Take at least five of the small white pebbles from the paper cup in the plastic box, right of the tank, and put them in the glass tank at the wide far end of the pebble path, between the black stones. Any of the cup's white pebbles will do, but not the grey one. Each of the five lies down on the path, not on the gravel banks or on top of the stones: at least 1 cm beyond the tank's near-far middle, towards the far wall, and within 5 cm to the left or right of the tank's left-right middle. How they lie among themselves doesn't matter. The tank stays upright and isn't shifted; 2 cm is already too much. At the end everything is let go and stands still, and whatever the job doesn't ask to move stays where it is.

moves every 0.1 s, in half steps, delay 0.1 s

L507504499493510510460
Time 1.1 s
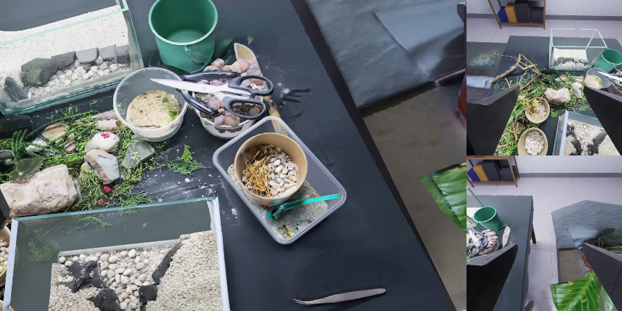C564 R567610347473563573594500535086 L424609292473565572594500535087

L514506499484520521460
L521510500480528525460
L519508499480528525470
L519506499482528525492
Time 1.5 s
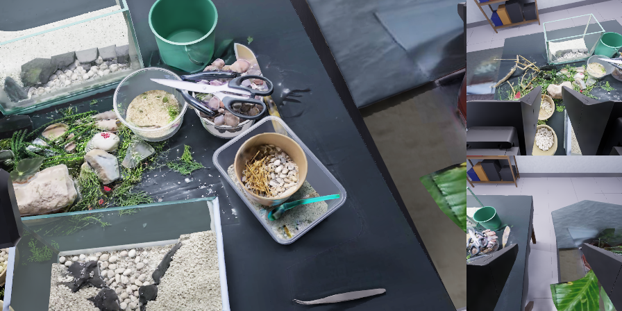C564 R567610348473563573594500535086 L427611292475568569597515520025

L519508499483528523500
L520508497481528522500
L519508499481528524500
L519508499481530524500
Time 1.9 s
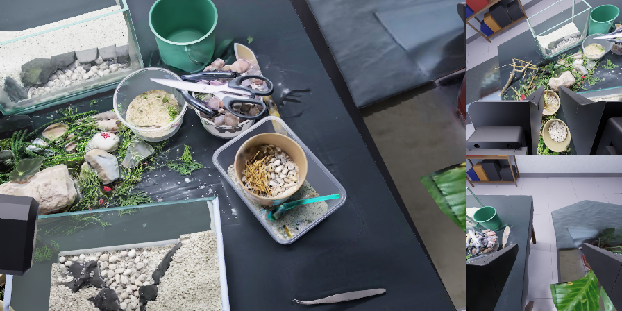C564 R567610348473563573594500535086 L431613291478573565595531497020

L521508500481530522500
L520508497484530521500
L520510497482530520500
L521510500482532520500
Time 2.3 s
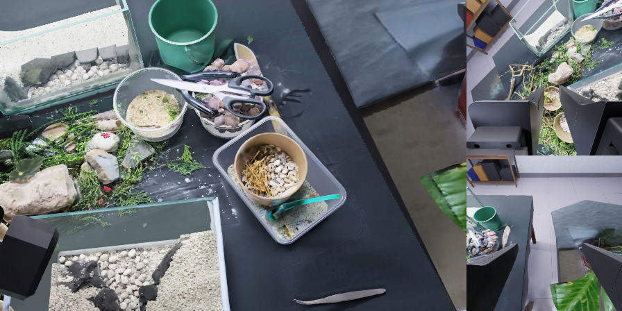C564 R567610348473563573594500535086 L435614291480577560586543473020

L521508500482532520500
L519508499484532521500
L519508499484532521500
L519508499485532519500
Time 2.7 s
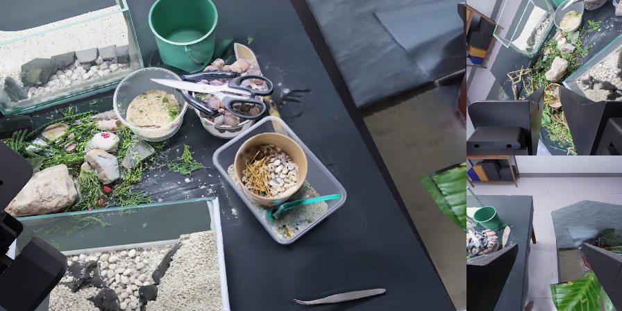C564 R567610348473563573594500535086 L439616290482581555571550450020

L519508499483534518500
L519508499483534518500
L520506497485534519500
L520508497484534517500
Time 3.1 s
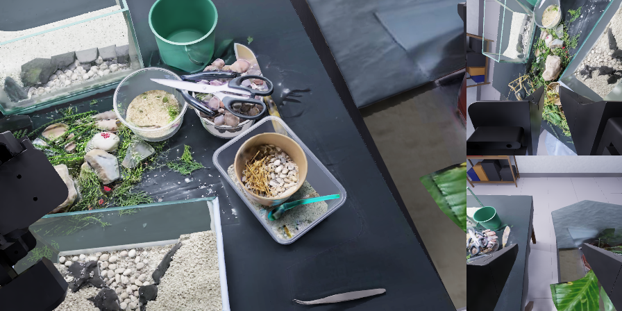C564 R567610348473563573594500535086 L442618290484585550550551430020

L519508499484534517500
L519508499485534515500
L519508499487536516500
L519506499487536516500
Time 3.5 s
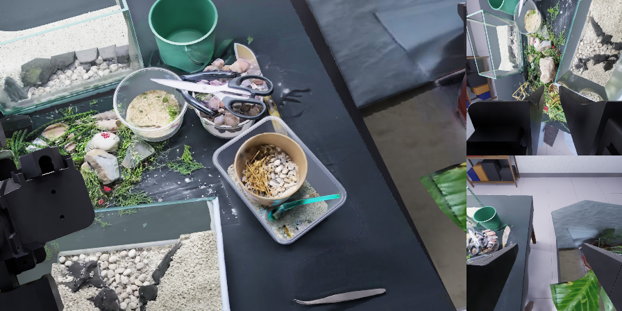C564 R567610348473563573594500535086 L446619289486588545526547416020

L521508500485536515500
L520508497486536513500
L519508499488538514500
L521506500488538514500
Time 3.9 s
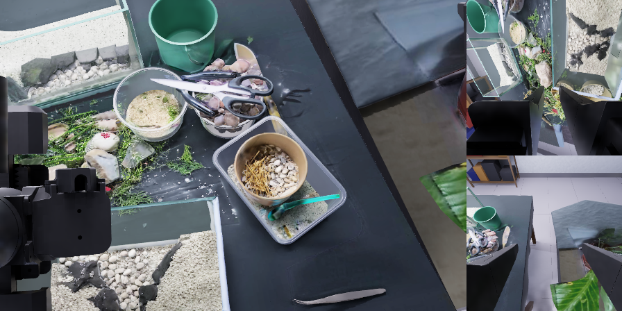C564 R567610348473563573594500535086 L450621289489591540499540408020

L522508498486536513500
L519508499487538511500
L519508499487538511500
L521506500490538510500
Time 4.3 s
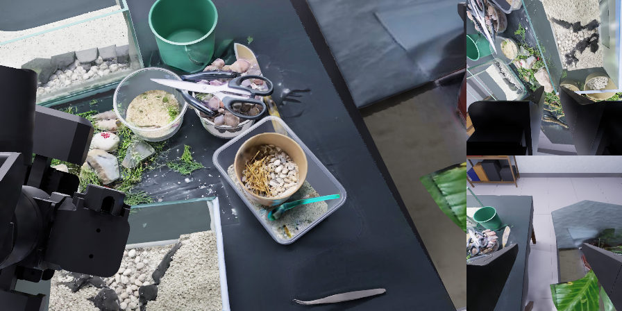C564 R567610348473563573594500535086 L453622289490593535475532409020

L522506498490538510500
L520508497488540510500
L522506498488540510500
L519508499489538508500
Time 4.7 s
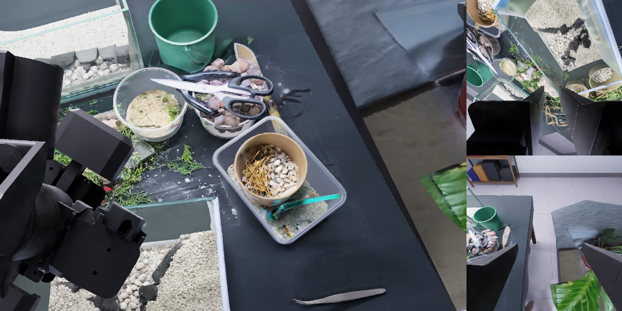C564 R567610348473563573594500535086 L457624288493595530449522417020

L519508499492538507500
L519508499492540507500
L521506500492538507500
L512502499493524505500
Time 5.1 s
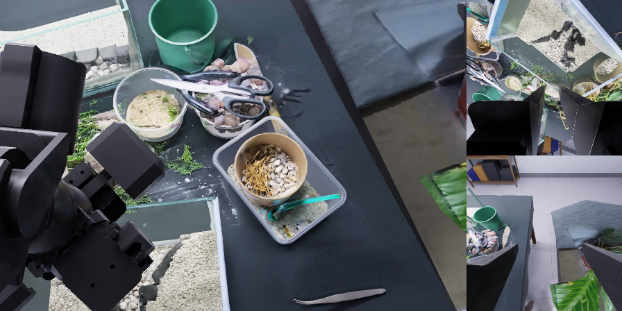C564 R567610348473563573594500535086 L461625288496597524425513435020

L510502498494522503500
L513506500494526503500
L514506499494526503500
L513504498495522504500
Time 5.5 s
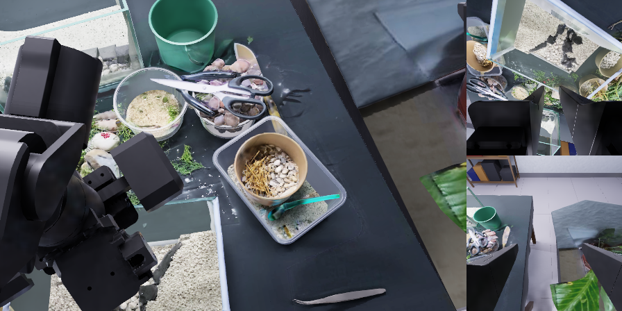C564 R567610348473563573594500535086 L463626288498598520415508448020

L512504499496522503500
L511504501496522503500
L509502500496520503500
L508502498497516501500
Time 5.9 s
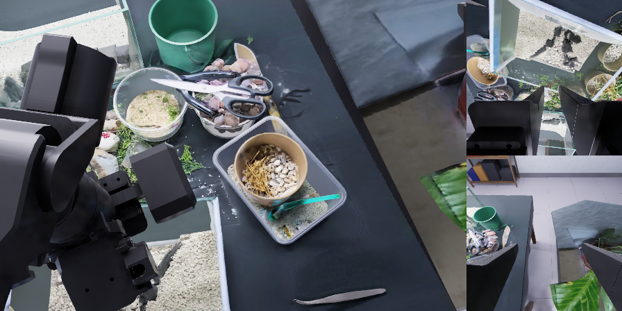C564 R567610348473563573594500535086 L465627288499599517408506461020

L507504499497516501500
L509502500497518501500
L509502500496518503500
L507500499497516501500
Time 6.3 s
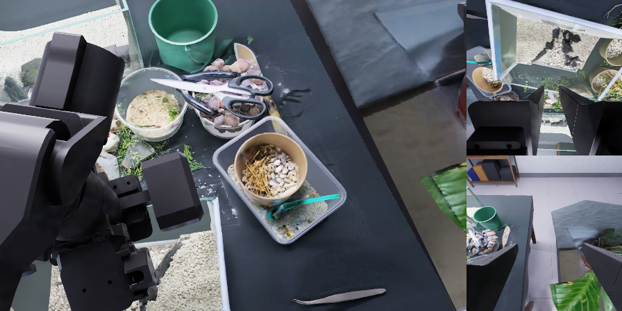C564 R567610348473563573594500535086 L467628288500599515404504472020

L507502499497516501500
L507504499497516501500
L510504498497518501500
L512504499497518501500
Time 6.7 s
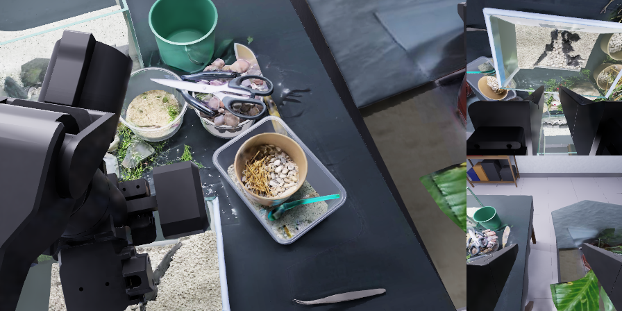C564 R567610348473563573594500535086 L468628287501599513402503483020

L509502500497514501500
L504500500497508501500
hold
hold
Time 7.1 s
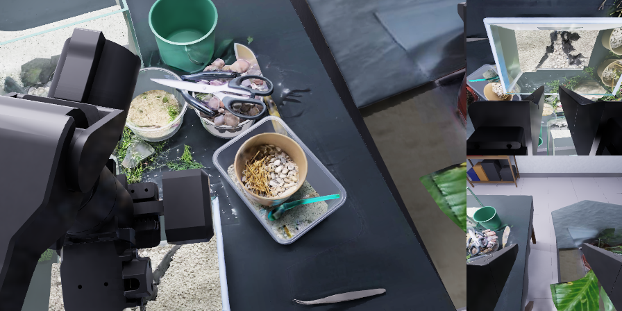C564 R567610348473563573594500535086 L470629287502599511400503491020

hold
hold
L509502509
L517504516502502501500
L522508519500504500500
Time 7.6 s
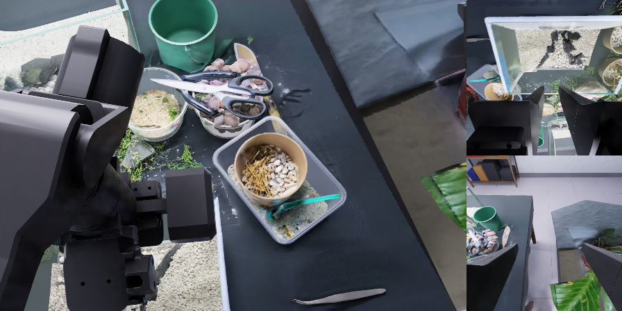C564 R567610348473563573594500535086 L471629288502599511400503492020

L522508519500504500500
L522506519500504500500
L524504519500504500500
L522506519500504500500
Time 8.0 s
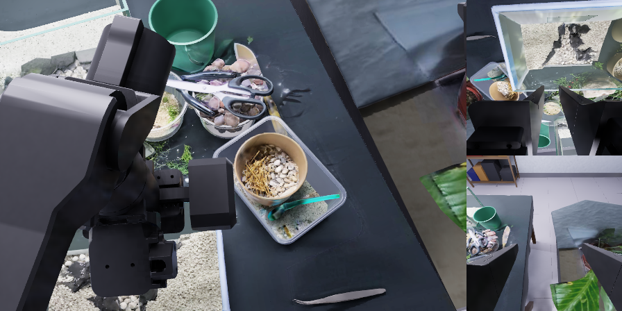C564 R567610348473563573594500535086 L476630292502599511400503494020

L521508516499504502500
L520506518
L522506519502504501500
L522508519
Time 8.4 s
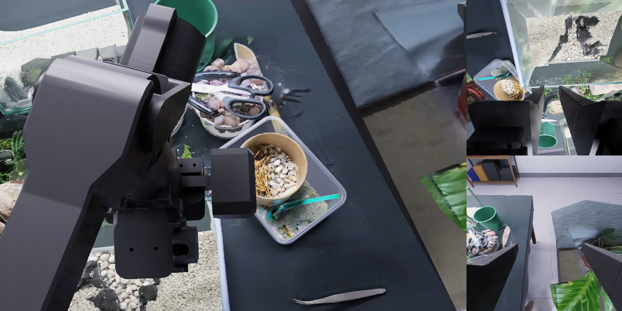C564 R567610348473563573594500535086 L480632296502599511400502497020

L520508518500504500500
L523508517499504502500
L523508517499504502500
L523510517500504500500
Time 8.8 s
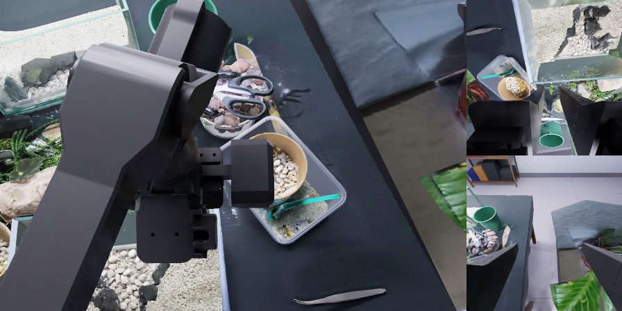C564 R567610348473563573594500535086 L484633299502599511400502500020

L518508517500504500500
L518510517
L521510516499504502500
L521512516499504502500
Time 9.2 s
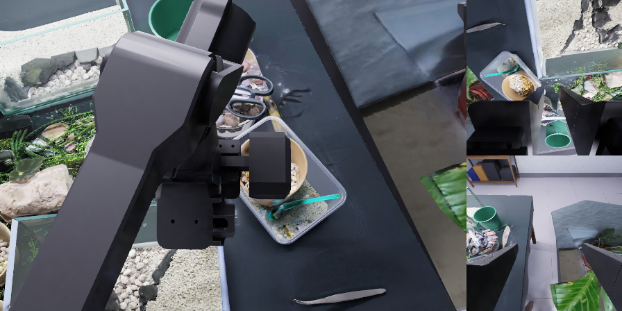C564 R567610348473563573594500535086 L489635303502599511400502502020

L521512516501504503500
L521512516501504503500
L521512516
L523512517500504500500
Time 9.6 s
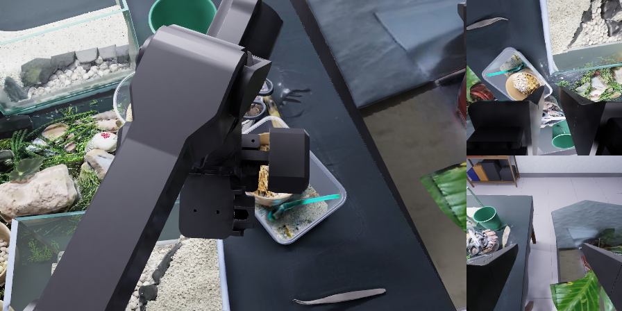C564 R567610348473563573594500535086 L492637306501599511400500505020

L519512515
L517514514500504500500
L518518512
L520520513498504499500
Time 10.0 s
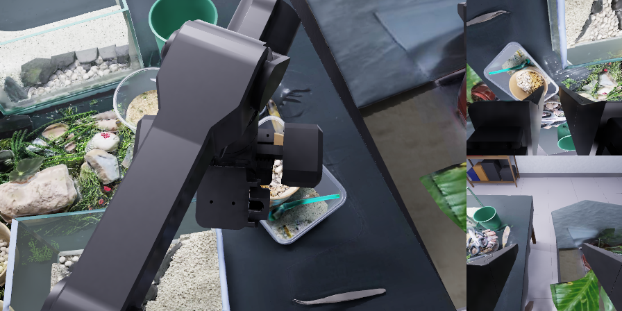C564 R567610348473563573594500535086 L496640309501599511400500507020

L518518512498504499500
L517518514498506499500
L518520512
L520518513499504497500
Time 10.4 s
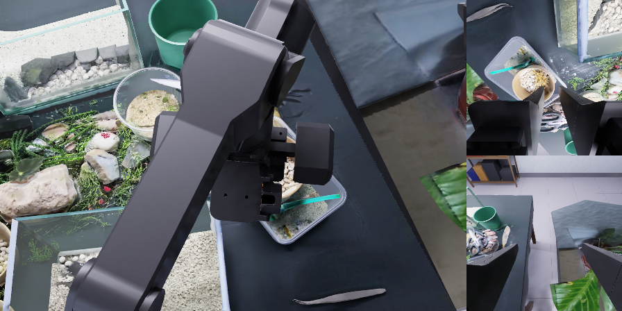C564 R567610347473563573594500535086 L501644312502600510401501511020

L517518511
L515516510499504497500
L514514508
L512516507499502497500
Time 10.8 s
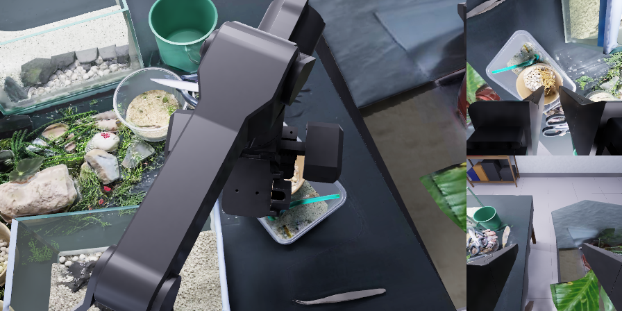C564 R567610347473563573594500535086 L504648314503600509401502513020

L512512507500502496500
L511514506
L507514504499502497500
L507510504
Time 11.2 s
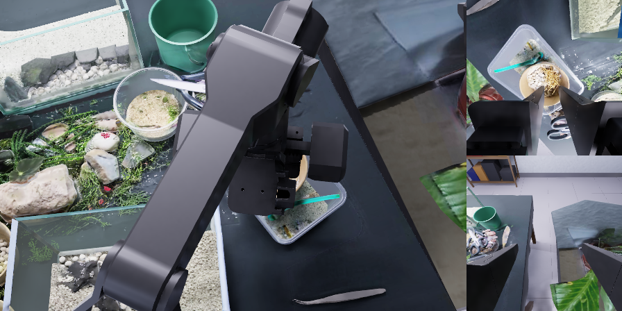C564 R567610347473563573594500535086 L506650315506599509401504514020

L507510504
L506508506501502498500
L505508503
L505508503
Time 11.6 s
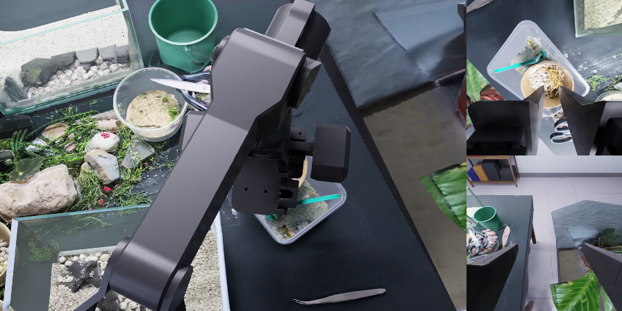C564 R567610347473563573594500535086 L507653316507599509401505515020

L505508503498502499500
L505508503
L505506503
L505506503
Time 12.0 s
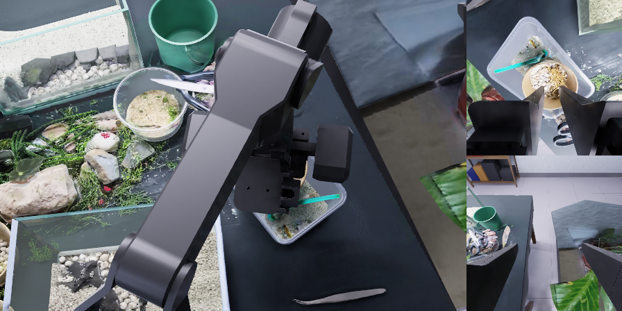C564 R567610347473563573594500535086 L508654316508599508401506516020

L505506503499502497500
L506506501
L505508503
L505508503
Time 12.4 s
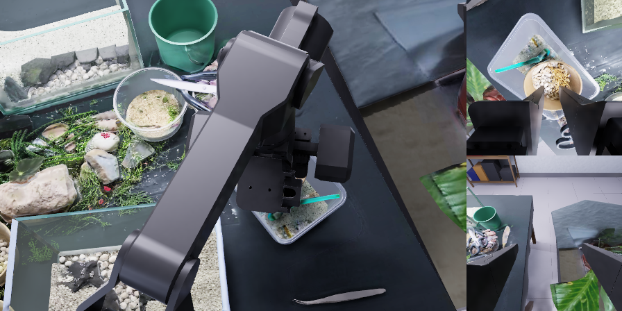C564 R567610347473563573594500535086 L509655317509599508402507517020

L504504502
hold
hold
hold
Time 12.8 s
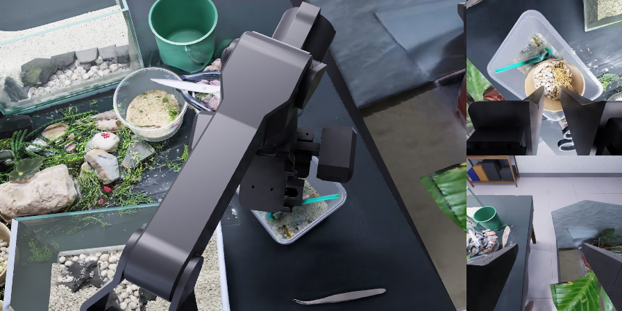C564 R567610347473563573594500535086 L510656317509599508402508517020

hold
L500512500
L503524499496500500500
L500530500495500502500
L503530499495500502500
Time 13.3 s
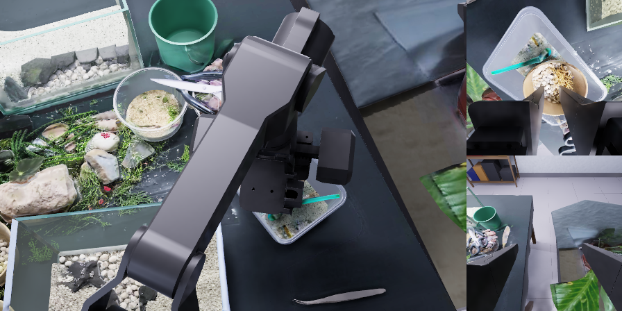C564 R567610347473563573594500535086 L510659317509599506402507517020

L503532499494500503500
L502532501494500503500
L503530499
L502520501497500501500
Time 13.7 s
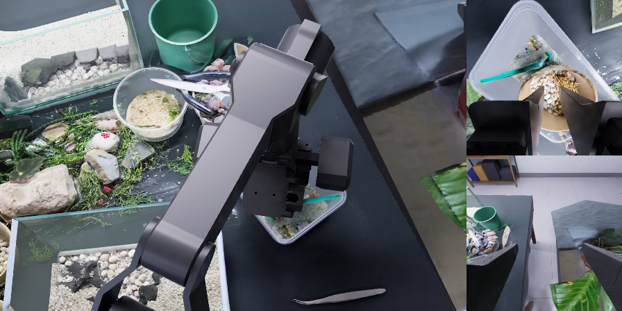C564 R567610347473563573594500535086 L511664317507600502402507517020

L500516500
L499512502
L500514500
L502508501
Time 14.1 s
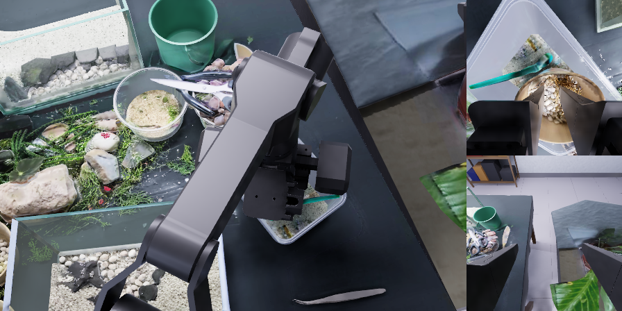C564 R567610347473563573594500535086 L511668317506600501402506517020

L500510500
L500508500
L500504500500500500495
L500502500500500500495
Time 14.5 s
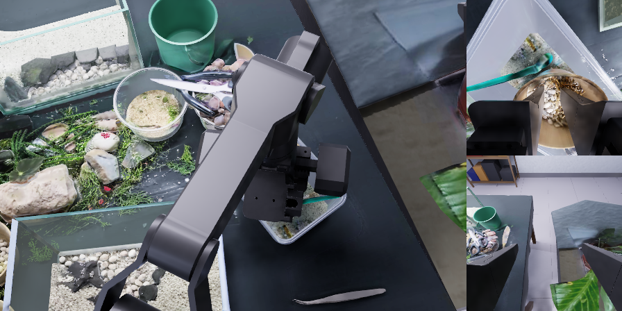C564 R567610347473563573594500535086 L511670317506600501402506517017

L498504499499500502495
L500500500500500500495
L499500502500500500495
L500500500500500500495
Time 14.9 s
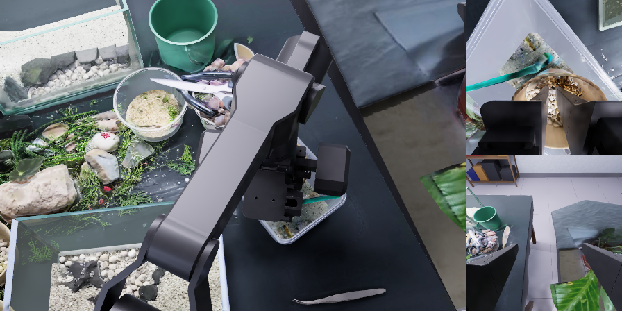C564 R567610347473563573594500535086 L511670317506600501402506517008

L500500500500500500495
L500500500500500500495
L500500500500500500495
L500500500500500500495
L500488500500500500509
L499478497
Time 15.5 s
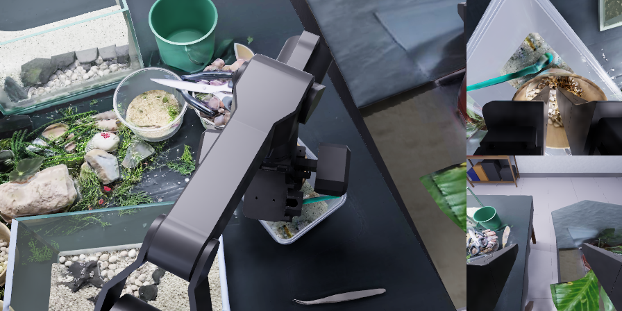C564 R567610348473563573594500535086 L511670317506600501402506517007

L500478500
L496478498503500499500
L492474498
L490470497
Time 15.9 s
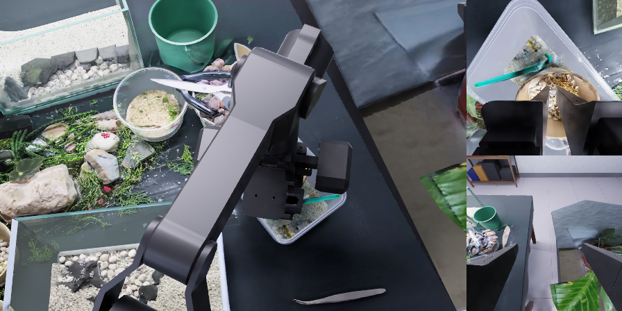C564 R567610348473563573594500535086 L510666317507600502402506517007

L488470496503500499500
L488470498
L490470497504500497500
L491470495
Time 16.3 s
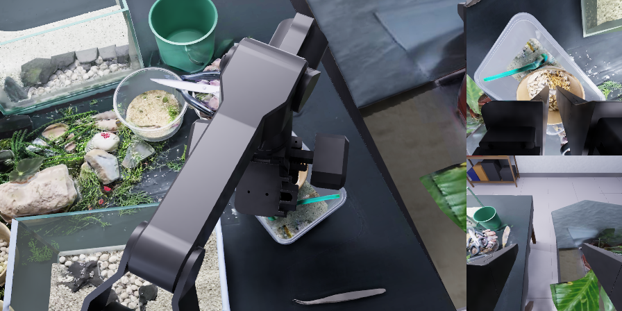C564 R567610347473563573594500535086 L508660316507600503402507517007

L492482498
L497494501
hold
hold
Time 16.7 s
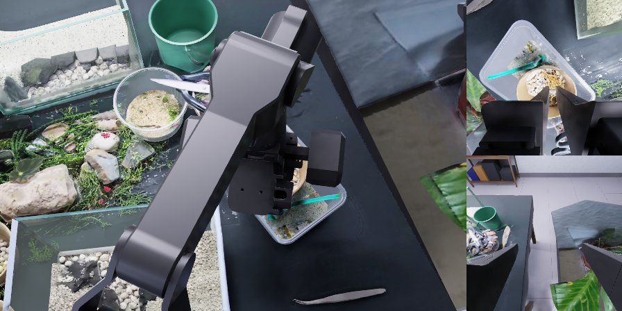C564 R567610347473563573594500535086 L507657316508600504402507516007

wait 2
L495488497504498502500
L487482495503496504500
L483476493502494505500
L481474492502494505500
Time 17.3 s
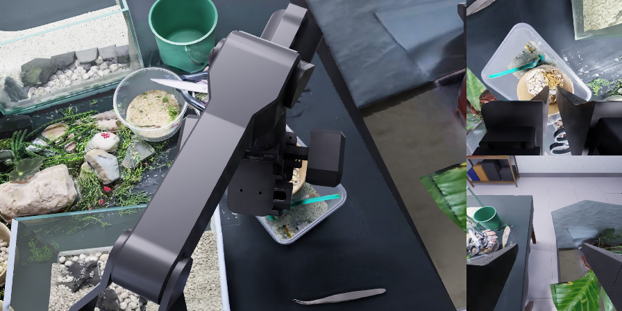C564 R567610347473563573594500535086 L506656315507600505402506516007

L482474495504496505500
L482474495504496505500
L480474494504494505500
L483476493503494504500
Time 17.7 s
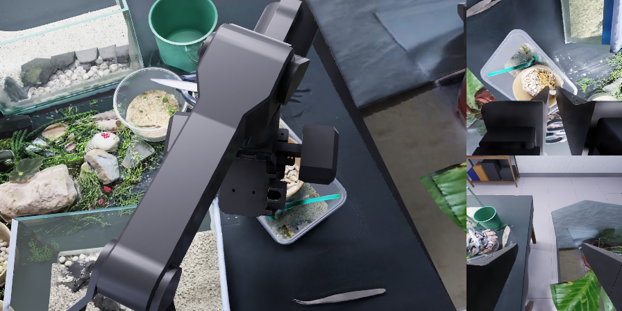C564 R567610347473563573594500535086 L502650314503600507401502512007

L482478491503496504500
L481478490503496504500
L481478490503496504500
L481478490503496504500
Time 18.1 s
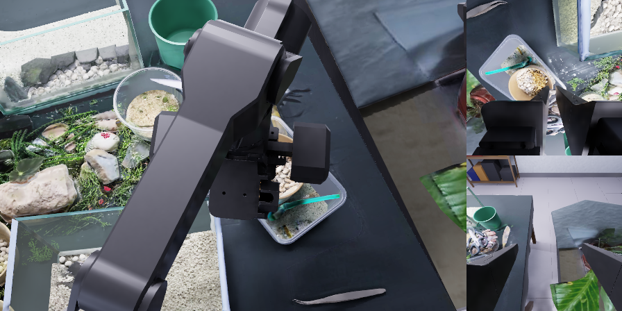C564 R567610347473563573594500535086 L499646312500600509400499509007

L478478490504494502500
L479480489504494502500
L481480490504496502500
L487482491
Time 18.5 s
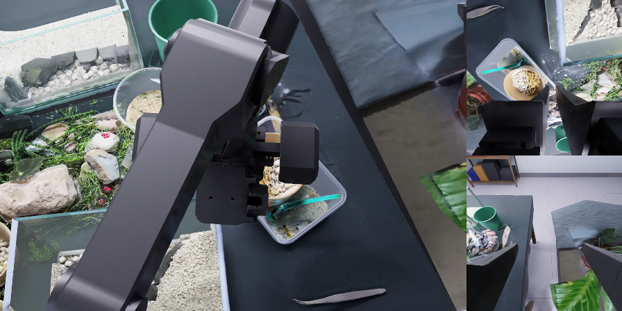C564 R567610347473563573594500535086 L495641310498599511400498506007

L483484489502496501500
L481488485
L478488481499496502500
L477486483
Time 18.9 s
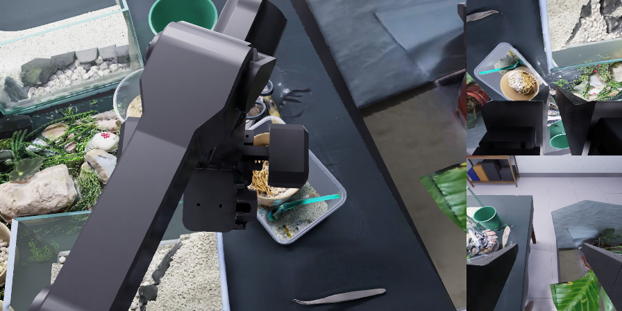C564 R567610347473563573594500535086 L491639307497599511400497504007

L477488483501496503500
L477490483501496503500
L483492486
L483496484499496502500
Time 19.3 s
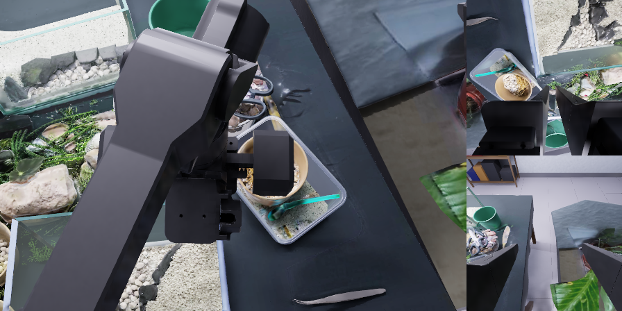C564 R567610347473563573594500535086 L488637304496599511400495502007

L480496482498496504500
L476498481
L476498478496498503500
L477500479496496503500
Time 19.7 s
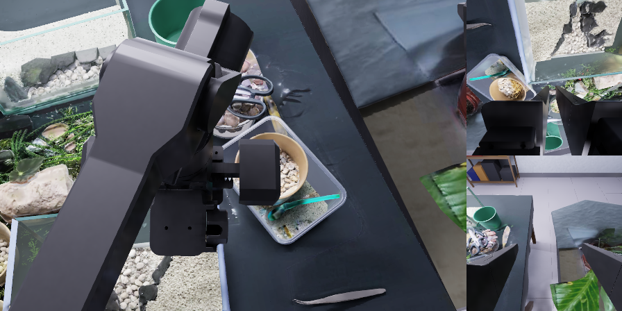C564 R567610347473563573594500535086 L483636301494599510400494499007

L480500482
L479504484498498504500
L477508483497498505500
L475510482495496504500
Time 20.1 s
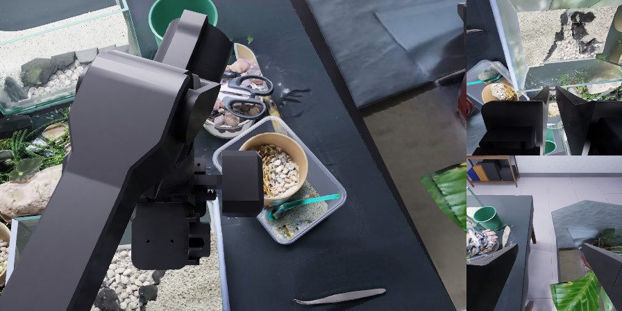C564 R567610347473563573594500535086 L479636297492599508400492498007

L475508482495496504500
L475510482495496504500
L479508484
L482512488498500504500
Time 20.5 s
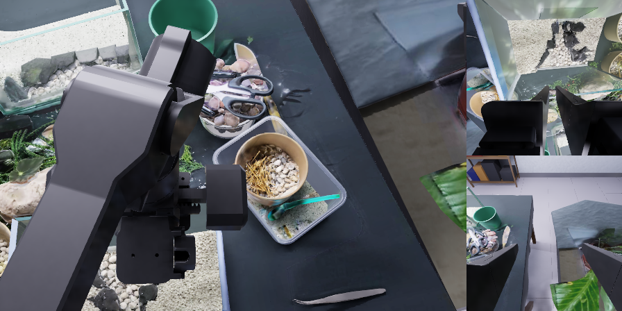C564 R567610347473563573594500535086 L474638293489599504401489496007

L479516489498498504500
L479518489498496504500
L479518489498496504500
L479518489498498504500
